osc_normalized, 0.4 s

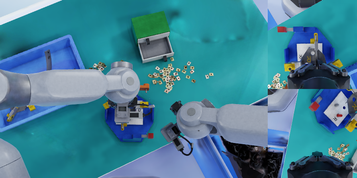R 372 -152 107, 30 4 -95, 75 61 26, 0. L 389 36 113, 3 3 -100, 3 100 3, 4. Camera 115 3 1254, 29 0 -96, -2 -100 0

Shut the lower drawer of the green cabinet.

[0.000, 0.000, 0.000, 0.000, 0.000, 0.000, 1.00, -0.005, 0.258, 0.241, 0.135, -0.182, -0.035, 1.00]
